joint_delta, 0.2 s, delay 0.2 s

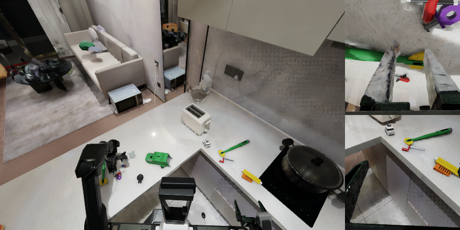R joints 0 1 0 0 1 1, 132 -329 216, 98 2 -18, 2 -100 -1, 101. L joints 8 121 -74 38 13 66, 327 415 50, -10 23 -97, -86 -51 -3, 33. Camera -50 2 966, 70 3 -72, 4 -100 0

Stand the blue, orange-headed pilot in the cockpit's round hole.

L357555377563575636501
